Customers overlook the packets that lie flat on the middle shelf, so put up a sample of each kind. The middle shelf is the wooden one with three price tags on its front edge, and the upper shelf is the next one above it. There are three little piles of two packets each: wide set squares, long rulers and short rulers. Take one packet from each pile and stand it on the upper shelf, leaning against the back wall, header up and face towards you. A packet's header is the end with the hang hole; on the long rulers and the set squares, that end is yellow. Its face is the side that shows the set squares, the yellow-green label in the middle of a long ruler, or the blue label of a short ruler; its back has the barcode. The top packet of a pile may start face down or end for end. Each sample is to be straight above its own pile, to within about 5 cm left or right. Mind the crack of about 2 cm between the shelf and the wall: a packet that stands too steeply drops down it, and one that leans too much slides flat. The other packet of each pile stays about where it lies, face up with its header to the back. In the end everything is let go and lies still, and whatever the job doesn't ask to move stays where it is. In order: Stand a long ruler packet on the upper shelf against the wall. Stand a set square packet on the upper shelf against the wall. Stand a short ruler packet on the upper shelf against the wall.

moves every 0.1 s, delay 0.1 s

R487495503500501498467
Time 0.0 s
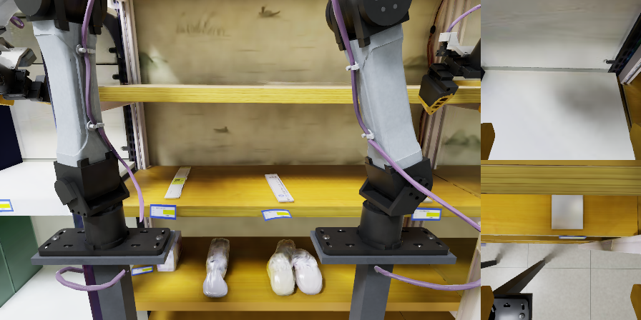C517 R601519380498587549600501502093 L375516423500554584600500500093

R473490506499501496467
R460487508499501494483
R454485508500501494500
R454489506499503497500
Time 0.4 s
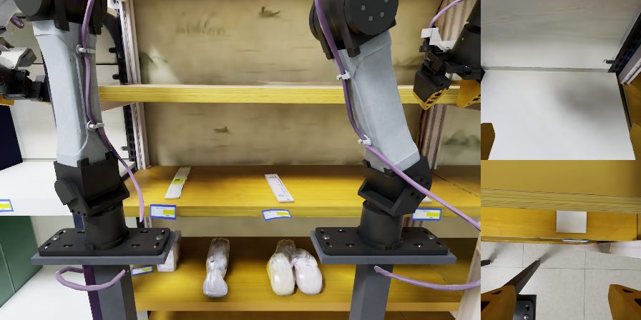C517 R593515383504587549600494504061 L375516423500554584600500500093

R455492504499504500500
R455494502499504501500
R463496499499505502500
R466495496500506503500
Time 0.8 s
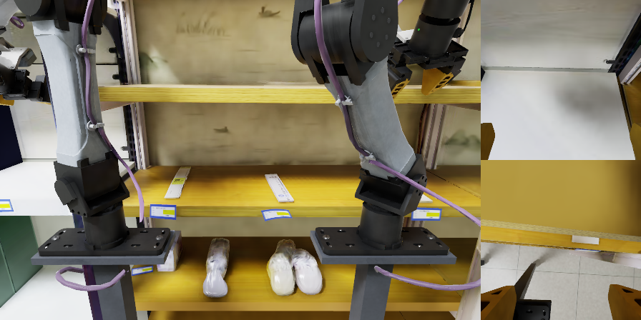C517 R578511386506586551599487510061 L375516423500554584600500500093

R468494494501506503500
R468493494502504503500
R470490494503504503500
R477488494504506504500
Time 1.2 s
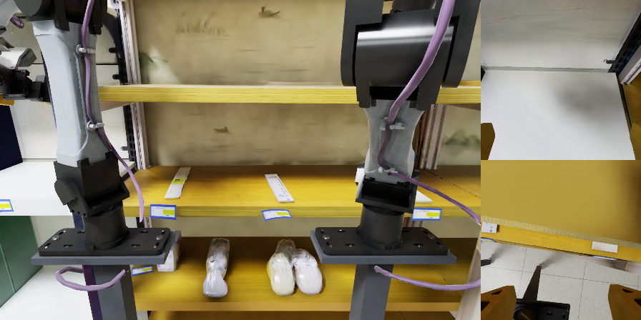C517 R565509386501585552598488517061 L375516423500554584600500500093

R482485496505507504500
R486482498506508503500
R486481499507507503500
R486482502507507503500
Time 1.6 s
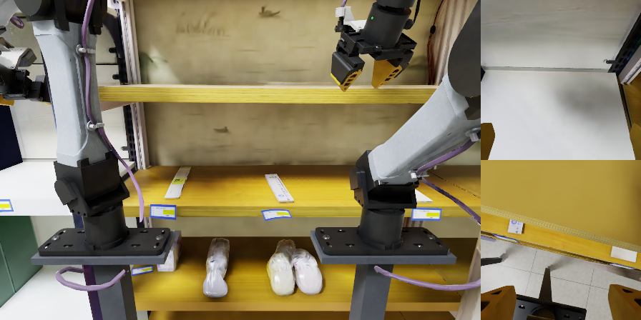C517 R555507385493584553597492525061 L375516423500554584600500500093

R487483505507508504500
R484485508507508504500
R480486511507507503500
R473488511509506503500
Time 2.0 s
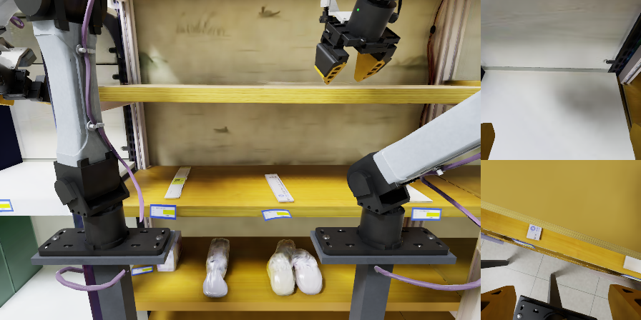C517 R546504385487582555595494531061 L375516423500554584600500500093

R470488511510507503500
R480489510510509504500
R480492509511510505500
R477495507512509506500
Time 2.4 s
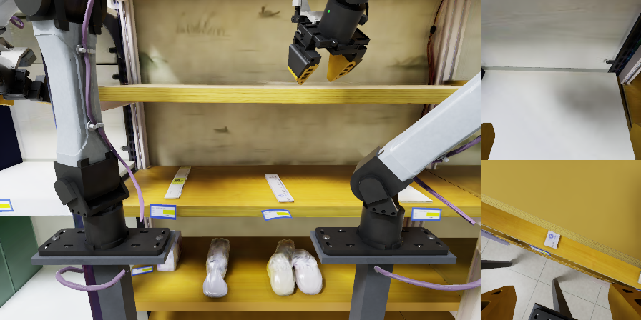C517 R535504386484581557593493536061 L375516423500554584600500500093

R467499503513505505500
R465509503512506504500
R465514502513507505500
R466516501513508507500
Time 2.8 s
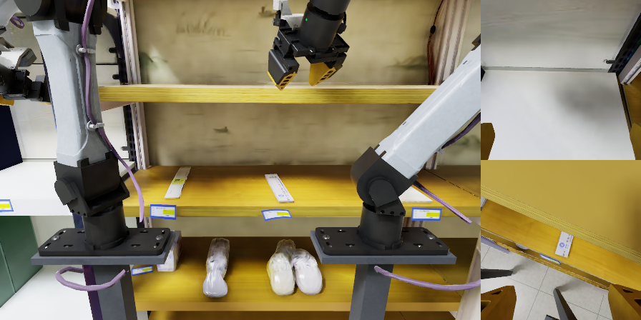C517 R524507384484577562592490537061 L375516423500554584600500500093

R475507503511507508500
R478511504511508508500
R479517503512507508500
R477526499512506506500
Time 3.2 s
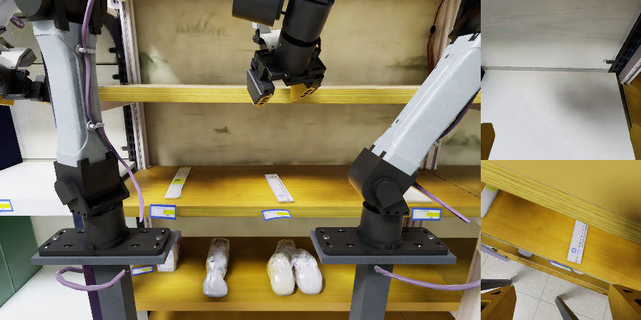C517 R516515382485573567593488534061 L375516423500554584600500500093

R481517501511505506500
R482518504511506507500
R484521507512507508500
R484531506513507506500
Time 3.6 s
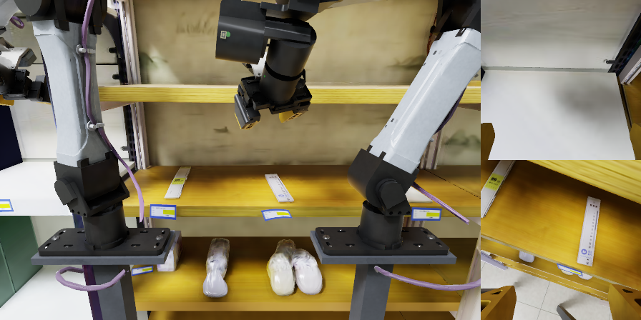C517 R511525381487569571594487530061 L375516423500554584600500500093

R487521506511505505500
R487520509511505507500
R488521513512506508500
R489531516514506505500
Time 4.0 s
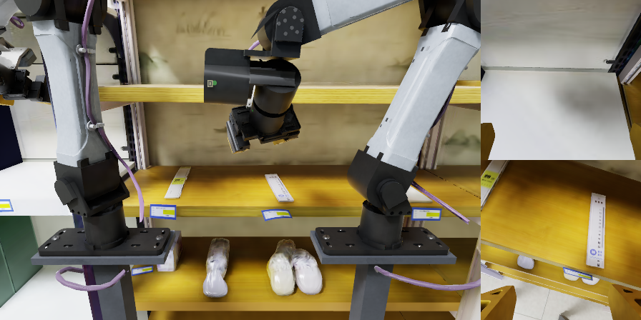C517 R508536381489564576596486525061 L375516423500554584600500500093

R490522514512505505500
R488518519513506506500
R487517526515508508500
R489521529515508506500
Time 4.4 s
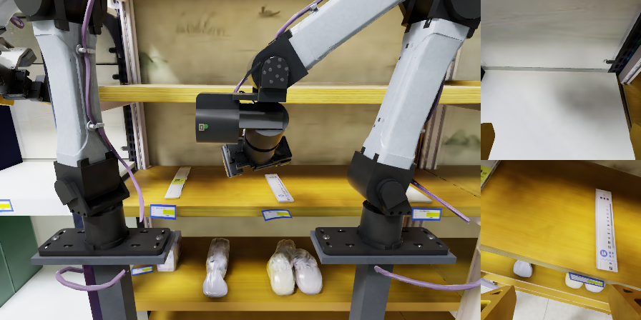C517 R505547384492559580597484521061 L375516423500554584600500500093

R488520533516508505500
R484515537517508505500
R484509534516507505500
R483506536516507504500
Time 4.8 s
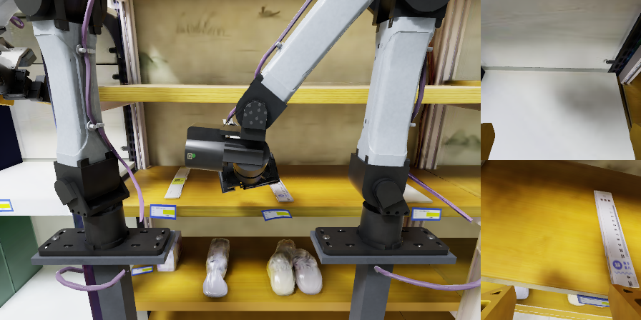C517 R503556392498553585598485512061 L375516423500554584600500500093

R481503538516507505500
R481503541515508504500
R474500540514507505500
R466494539513506508500
